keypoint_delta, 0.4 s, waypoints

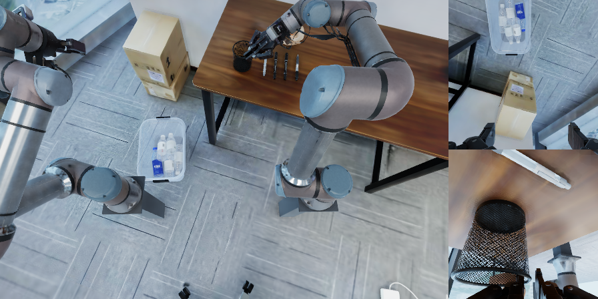R 96 807 702, -76 58 -31, 37 0 -93, 16. L -495 642 573, -1 87 49, -100 1 -3, 87. Camera 909, 0 94 35, 100 0 0

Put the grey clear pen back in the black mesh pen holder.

R507488503495499512504499490 L500500500496500500505500500
